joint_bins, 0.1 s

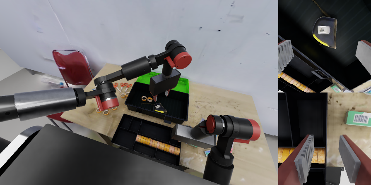R joints 116 -117 -106 -107 -25 130 8, 318 -131 83, 14 0 -99, 0 -100 0, 29. L joints -148 -120 141 -51 -31 107 -106, 499 23 152, 0 1 -100, 70 -71 -1, 70. Torso joints 425. Base. Head 18 52. Camera 106 18 660, 59 20 -78, 30 -95 -1

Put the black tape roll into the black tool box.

128 128 128 128 128 128 128 104 131 137 128 120 125 129 135 255 128 128 128 128 128 128
